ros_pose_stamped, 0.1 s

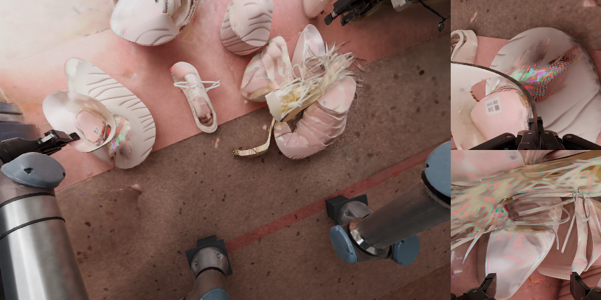R 770 -290 210, -18 37 -91, 0 93 38, 87. L 616 594 197, 15 -41 -90, -31 84 -44, 2. Camera 547 210 795, -15 -9 -98, -25 -96 12
right_pose: {position: {x: 0.7698, y: -0.2899, z: 0.2102}, orientation: {x: 0.015, y: -0.977, z: -0.191, w: 0.089}}
right_gripper: {position: 0.0870}
left_pose: {position: {x: 0.6156, y: 0.5941, z: 0.1969}, orientation: {x: -0.172, y: 0.959, z: -0.220, w: 0.038}}
left_gripper: {position: 0.0024}

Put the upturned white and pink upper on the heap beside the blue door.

right_pose: {position: {x: 0.7699, y: -0.2899, z: 0.2102}, orientation: {x: 0.016, y: -0.977, z: -0.191, w: 0.089}}
left_pose: {position: {x: 0.6191, y: 0.5988, z: 0.1604}, orientation: {x: -0.166, y: 0.960, z: -0.222, w: 0.036}}
left_gripper: {position: 0.0000}
